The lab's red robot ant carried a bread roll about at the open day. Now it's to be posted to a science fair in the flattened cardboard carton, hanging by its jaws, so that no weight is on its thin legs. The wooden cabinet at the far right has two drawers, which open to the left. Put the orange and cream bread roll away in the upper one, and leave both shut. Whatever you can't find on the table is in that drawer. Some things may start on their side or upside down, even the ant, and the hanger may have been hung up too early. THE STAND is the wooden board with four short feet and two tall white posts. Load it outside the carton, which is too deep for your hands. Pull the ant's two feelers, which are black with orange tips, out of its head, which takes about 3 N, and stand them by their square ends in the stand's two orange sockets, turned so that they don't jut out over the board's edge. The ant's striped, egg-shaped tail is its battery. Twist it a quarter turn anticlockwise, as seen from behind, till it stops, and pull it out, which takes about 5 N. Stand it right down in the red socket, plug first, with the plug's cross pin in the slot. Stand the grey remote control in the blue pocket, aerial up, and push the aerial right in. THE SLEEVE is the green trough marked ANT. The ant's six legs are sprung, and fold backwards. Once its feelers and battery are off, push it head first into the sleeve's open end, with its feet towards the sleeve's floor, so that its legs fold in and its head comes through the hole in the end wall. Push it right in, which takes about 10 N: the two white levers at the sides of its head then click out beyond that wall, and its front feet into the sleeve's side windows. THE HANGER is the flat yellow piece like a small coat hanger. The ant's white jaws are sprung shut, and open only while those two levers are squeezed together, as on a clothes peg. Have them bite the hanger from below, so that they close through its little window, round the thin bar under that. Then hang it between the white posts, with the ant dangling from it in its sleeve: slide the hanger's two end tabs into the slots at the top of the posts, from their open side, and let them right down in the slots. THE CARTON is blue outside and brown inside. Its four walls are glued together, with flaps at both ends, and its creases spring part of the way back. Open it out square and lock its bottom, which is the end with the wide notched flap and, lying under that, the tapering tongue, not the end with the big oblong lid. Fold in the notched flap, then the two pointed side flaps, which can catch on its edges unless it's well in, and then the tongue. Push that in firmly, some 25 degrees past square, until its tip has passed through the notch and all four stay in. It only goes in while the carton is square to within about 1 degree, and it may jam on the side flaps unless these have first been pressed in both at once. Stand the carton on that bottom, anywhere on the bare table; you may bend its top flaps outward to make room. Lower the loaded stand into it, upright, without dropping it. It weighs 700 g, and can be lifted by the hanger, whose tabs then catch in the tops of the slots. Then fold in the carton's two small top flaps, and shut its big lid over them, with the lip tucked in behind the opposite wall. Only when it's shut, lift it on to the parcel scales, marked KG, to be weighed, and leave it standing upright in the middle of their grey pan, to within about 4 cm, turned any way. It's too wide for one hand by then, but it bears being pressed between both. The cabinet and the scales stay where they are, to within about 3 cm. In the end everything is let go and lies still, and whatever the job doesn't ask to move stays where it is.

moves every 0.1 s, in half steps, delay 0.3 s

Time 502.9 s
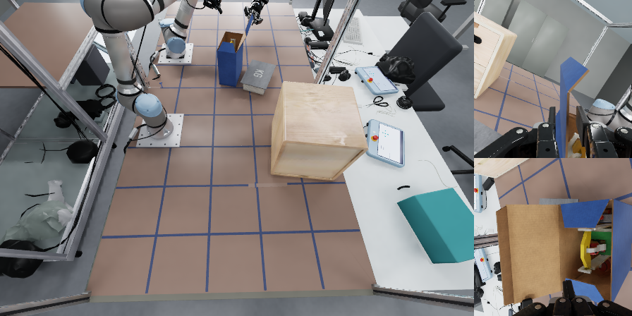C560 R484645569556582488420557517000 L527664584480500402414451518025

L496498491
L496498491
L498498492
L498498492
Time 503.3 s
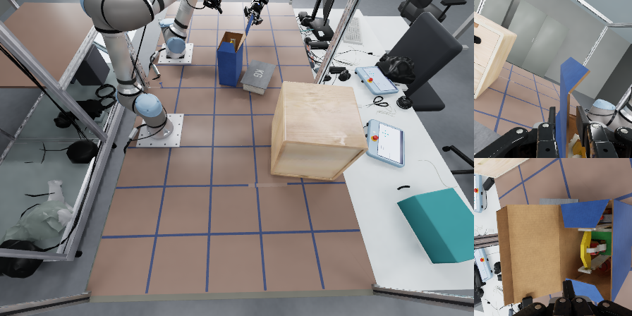C560 R484645569556582488420557517000 L527664583480500402414451518025

L498498492
L498498492
L497500493
L497500495
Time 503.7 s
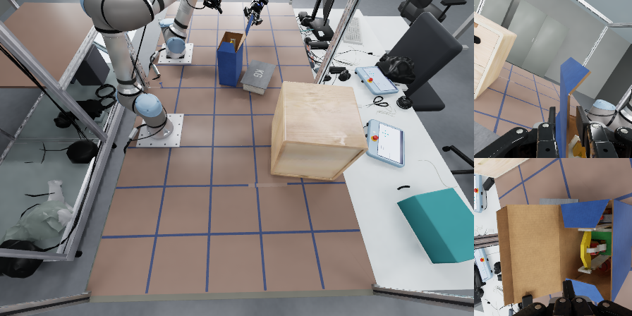C560 R484645569556582488420557517000 L526664583480500402414451518025

L498500496500500500476
L499498498500500500476
L499498498500500500476
hold
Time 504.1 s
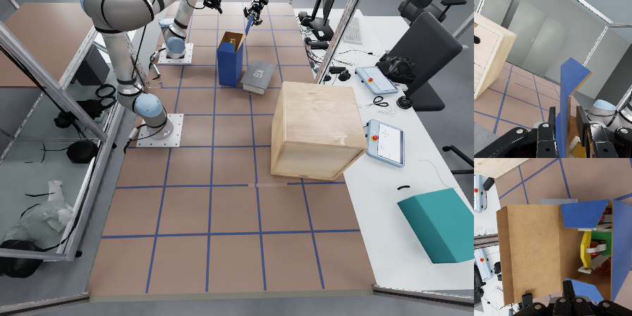C560 R484645569556582488420557517000 L526664582480500402414451518025

L497498499500500500491
hold
hold
hold
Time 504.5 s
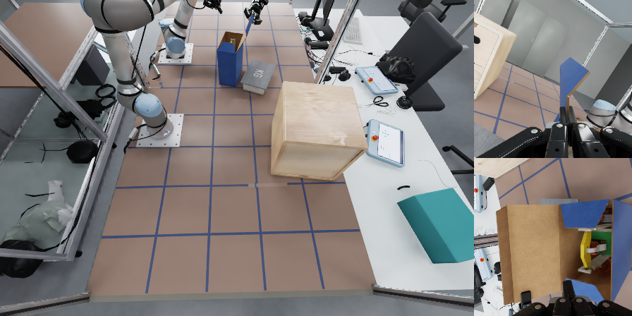C560 R484645569556582488420557517000 L526664582480500402414451518004

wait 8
L490496502496500486497
L480492505493500470497
L480492505493500470497
L472488506492500460497
L466488507491500453497
L472490506493500461497
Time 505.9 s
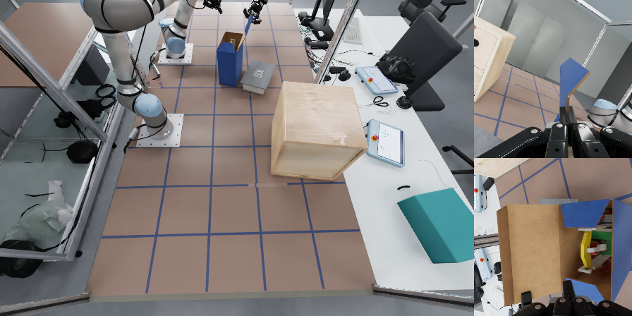C560 R484645569556582488420557517000 L525663582480500402412456518004

L468492506490500456497
L464492508491500453497
L469494506493500461497
L466496507491500458497
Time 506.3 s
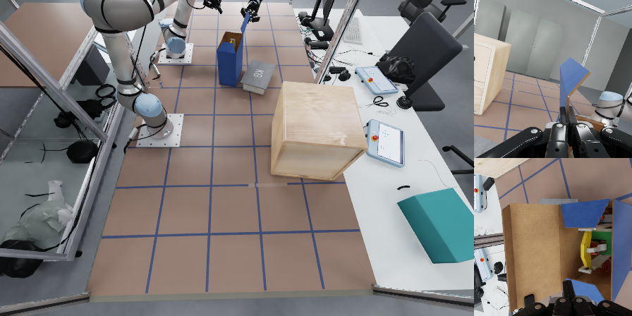C560 R484645569556582488420557517000 L522662582480500402406472520004

L464498508491500453497
L469498506492500460497
L466502507490500456497
L463502506490500451497
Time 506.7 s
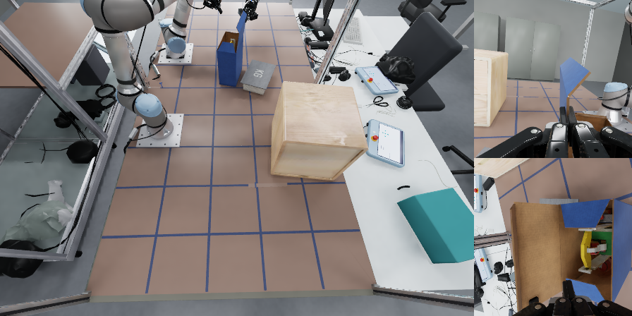C560 R484645569556582488420557517000 L518661583480500402403489520004

L469504506493500461497
L468506506490500456497
L466508507490500454497
L469506506493502461497
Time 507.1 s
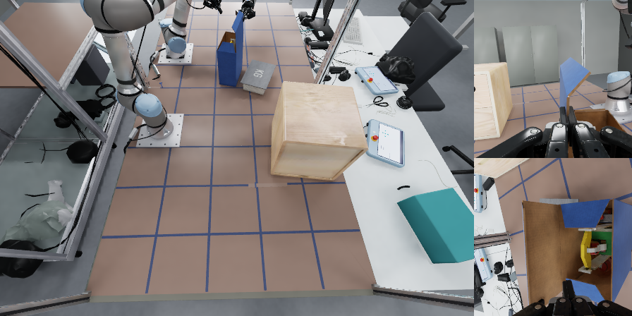C560 R484645569556582488420557517000 L514661584480500402402508520004

L469510506492500460497
L469510506492500460497
L471510505492500460497
L471512505492500460497
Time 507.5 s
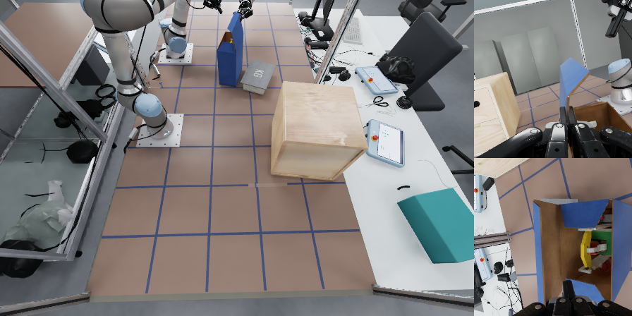C560 R484645569556582488420557517000 L510662585480500402405526520004

L474514506493500461497
L476514505492500464497
L478512504494500468497
L480512505494500469497
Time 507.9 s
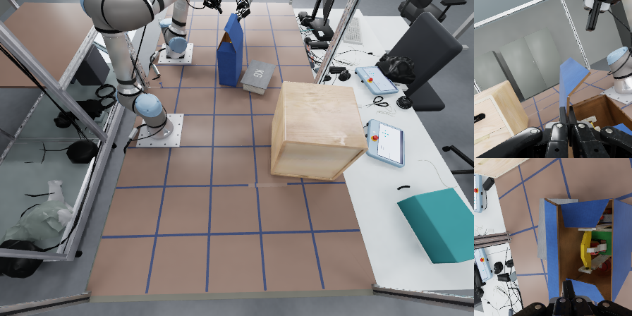C560 R484645569556582488420557517000 L506663586479500402411542519004

L482512504494500472497
L484512503494500474497
L486510502495500476497
L487510501496500478497
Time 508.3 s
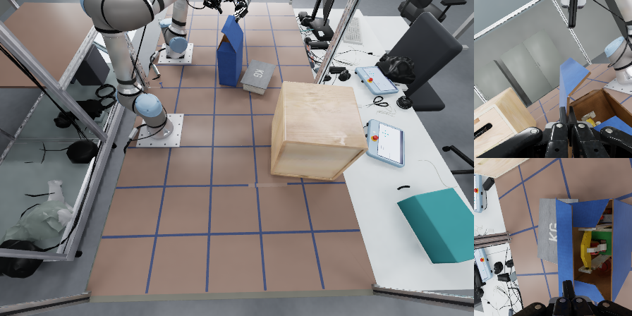C560 R484645569556582488420557517000 L504664586479500402418554517004

L488510503496500482497
L492508502497500484497
L492508502498500486497
L492506502499500487497
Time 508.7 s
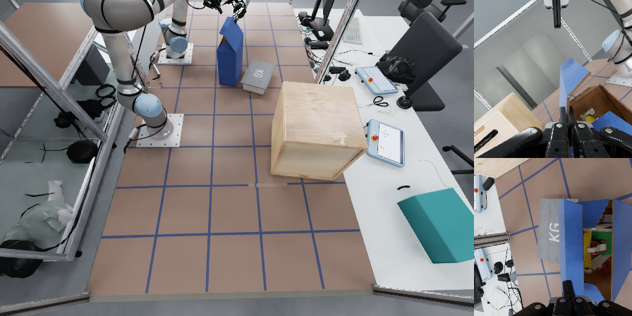C560 R484645569556582488420557517000 L502666587479500402424562516004

L494506501499500487497
L494506501499500487497
L494506501497500488497
L494506501497500488497
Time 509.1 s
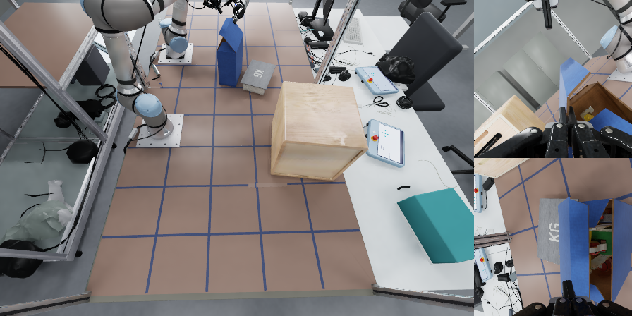C560 R484645569556582488420557517000 L501667587479500402427567515004

L494506501497500488497
L494506501498500490497
L494506501499500489497
L494506501499500489497
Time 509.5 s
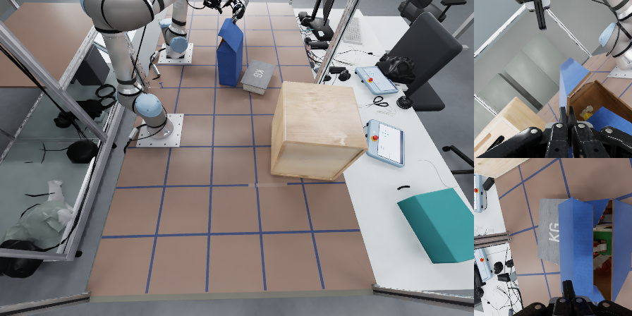C560 R484645569556582488420557517000 L500667587479500402431571514004

L494506501499500489497
L494506501499500487497
L496504502498500492497
L498504501499500494497
